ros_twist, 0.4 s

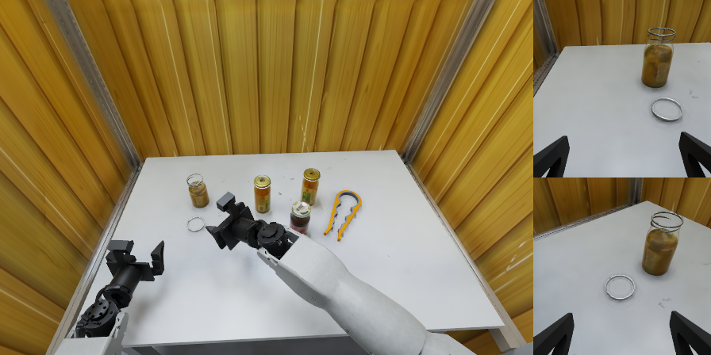R 598 194 142, 57 73 -37, 79 -61 1, 74. L 540 391 106, 98 -5 -20, -5 -100 1, 85. Base. Camera 154 59 747, 71 0 -70, 0 -100 0

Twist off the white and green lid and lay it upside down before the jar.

finished: true
